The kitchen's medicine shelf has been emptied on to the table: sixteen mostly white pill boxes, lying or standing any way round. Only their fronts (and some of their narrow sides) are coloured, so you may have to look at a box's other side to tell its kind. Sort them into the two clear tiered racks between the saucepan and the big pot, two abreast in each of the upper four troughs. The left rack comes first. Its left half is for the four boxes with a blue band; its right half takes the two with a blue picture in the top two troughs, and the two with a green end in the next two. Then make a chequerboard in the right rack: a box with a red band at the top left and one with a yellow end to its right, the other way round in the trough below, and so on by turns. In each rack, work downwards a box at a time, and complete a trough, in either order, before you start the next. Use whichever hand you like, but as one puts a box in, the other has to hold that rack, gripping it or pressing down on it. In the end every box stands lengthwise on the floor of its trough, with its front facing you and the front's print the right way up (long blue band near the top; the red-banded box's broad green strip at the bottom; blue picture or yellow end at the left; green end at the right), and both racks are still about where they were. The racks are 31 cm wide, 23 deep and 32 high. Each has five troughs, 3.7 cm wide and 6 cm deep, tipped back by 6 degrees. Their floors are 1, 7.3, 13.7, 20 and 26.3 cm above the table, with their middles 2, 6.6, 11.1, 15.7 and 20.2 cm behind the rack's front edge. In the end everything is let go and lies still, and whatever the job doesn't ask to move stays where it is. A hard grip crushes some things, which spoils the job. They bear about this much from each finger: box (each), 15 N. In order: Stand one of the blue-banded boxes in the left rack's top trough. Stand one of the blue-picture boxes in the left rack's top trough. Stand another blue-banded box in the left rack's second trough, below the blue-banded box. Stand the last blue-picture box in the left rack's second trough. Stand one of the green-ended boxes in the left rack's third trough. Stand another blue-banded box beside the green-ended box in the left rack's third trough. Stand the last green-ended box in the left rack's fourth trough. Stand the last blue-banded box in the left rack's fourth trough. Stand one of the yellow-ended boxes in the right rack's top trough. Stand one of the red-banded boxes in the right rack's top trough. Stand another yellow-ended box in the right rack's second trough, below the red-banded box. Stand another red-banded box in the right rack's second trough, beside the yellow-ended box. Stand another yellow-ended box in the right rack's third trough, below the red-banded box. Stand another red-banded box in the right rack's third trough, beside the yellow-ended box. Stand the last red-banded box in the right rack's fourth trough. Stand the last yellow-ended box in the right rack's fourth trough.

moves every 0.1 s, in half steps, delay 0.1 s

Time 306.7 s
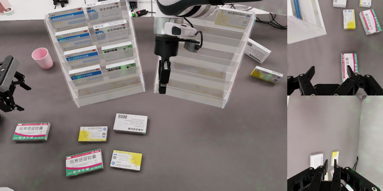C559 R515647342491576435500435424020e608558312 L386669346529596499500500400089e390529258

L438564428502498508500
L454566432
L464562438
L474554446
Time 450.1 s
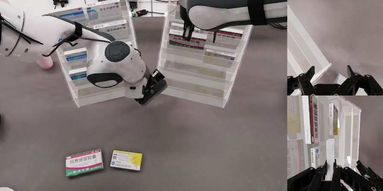C559 R541636393508598520473522406018e616541294 L508689369528594521423535446089e402564318

R490548506500500504500 L502518500
R488542508 L502518500
R488532510e482510506 L502518500
R486528512e480508504 L502518500
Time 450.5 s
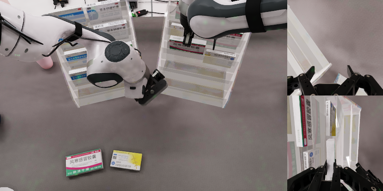C559 R541641392507598520473521406018e615541294 L508689369528594521423535446089e402564318

R484526510 L502518500
R482526506 L502518500
R482528506 L502518500
R484530508 L502518500
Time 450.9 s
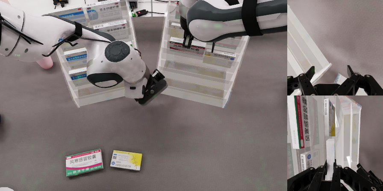C559 R542644392507598520472521406018e614541294 L508689369528594521423535446089e402564318

R484526508 L502518500
R482520508 L502518500
R482516508e482508504 L502518500
R482512510e482508502 L502518500
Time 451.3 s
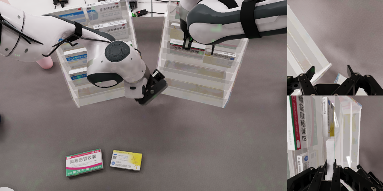C559 R542645392507598520471521406018e614542294 L508689369528594521423535446089e402564318

R482510508 L502518500
R482510508 L502518500
R486510508 L502518500
R490508508 L502518500
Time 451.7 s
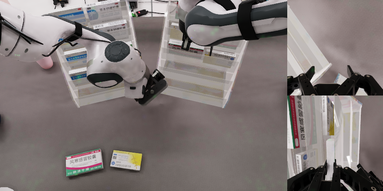C559 R540646392506598520472521406018e612542294 L508689369528594521423535446089e402564318

R494504508 L502518500
R494500506 L502518500
R496496504 L502518500
R496496504 L502518500
